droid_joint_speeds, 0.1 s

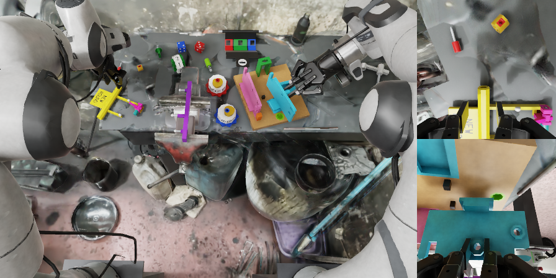R joints -8 45 -6 -85 43 89 35, 587 -259 114, -33 73 -60, -91 -41 0, 21. L joints -8 34 11 -106 -9 139 30, 645 331 61, 0 -1 -100, -38 -92 0, 41. Camera 72 -2 922, 39 0 -92, 2 -100 1

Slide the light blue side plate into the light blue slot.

[0.02, -0.02, 0.00, -0.02, -0.02, 0.01, -0.01, 0.99, 0.00, 0.00, 0.00, 0.00, 0.00, 0.00, 0.00, 0.54]
